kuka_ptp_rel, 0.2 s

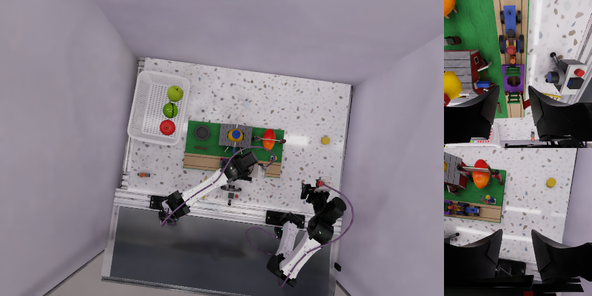R joints -27 48 62 -61 -27 -25, 207 -337 236, 74 12 -66, 15 -99 -1, 56. L joints -51 111 101 -65 12 37, 243 -21 132, 0 -32 -95, -100 -1 0, 58. Camera 274 52 1429, 4 1 -100, 13 -99 -1

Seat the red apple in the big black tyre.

R: GRIP(55.7)
L: PTP_REL {A1 0.02, A2 -0.05, A3 0.01, A4 0.01, A5 0.01, A6 0.03}
L: GRIP(58.0)
